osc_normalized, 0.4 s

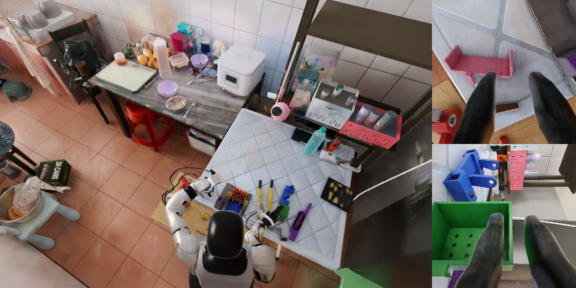R 267 -274 100, 72 -69 -4, 1 -5 100, 18. L 354 81 80, 28 -24 -93, -80 -60 -8, 29. Camera -139 36 1199, 57 3 -82, 8 -100 2

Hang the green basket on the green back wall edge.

[0.044, -0.044, -0.006, 0.000, 0.000, 0.000, 0.59, 0.000, 0.000, 0.000, 0.000, 0.000, 0.000, 0.30]
